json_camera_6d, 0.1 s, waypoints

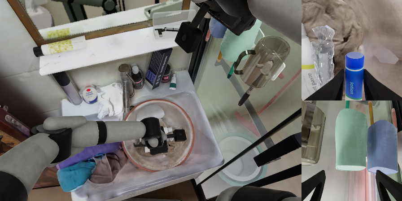R 173 -173 429, 58 5 81, -56 -70 45, 70. L 39 191 877, 17 48 86, 14 85 -50, 27. Camera 954, -1 -48 -88
{"right": {"position": [0.173, -0.173, 0.429], "rotation": [-0.591, 0.714, 0.377, -0.558, -0.699, 0.448], "gripper": 0.070}, "left": {"position": [0.039, 0.191, 0.877], "rotation": [0.975, -0.207, -0.081, 0.140, 0.855, -0.500], "gripper": 0.027}}

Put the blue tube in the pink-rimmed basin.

{"right": {"position": [0.178, -0.176, 0.432], "rotation": [-0.600, 0.700, 0.387, -0.536, -0.711, 0.455], "gripper": 0.070}, "left": {"position": [0.040, 0.208, 0.895], "rotation": [0.976, -0.203, -0.082, 0.133, 0.847, -0.515], "gripper": 0.000}}
